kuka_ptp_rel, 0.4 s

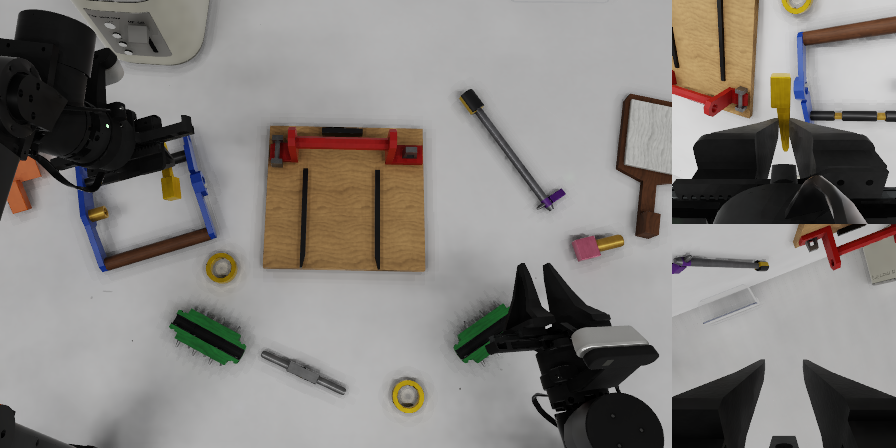R joints 32 24 14 -2 22 26, 254 -222 157, 96 16 -21, -8 93 36, 33. L joints -6 107 104 -77 17 -17, 377 211 157, 14 -30 -95, -14 94 -31, 10. Camera 160 5 759, 24 0 -97, 2 -100 0

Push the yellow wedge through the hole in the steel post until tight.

R: PTP_REL {A1 8.10, A2 5.88, A3 3.64, A4 0.52, A5 4.86, A6 9.47}
R: GRIP(32.4)
L: PTP_REL {A1 -5.57, A2 1.08, A3 3.99, A4 -1.46, A5 2.16, A6 -3.96}
L: GRIP(0.0)
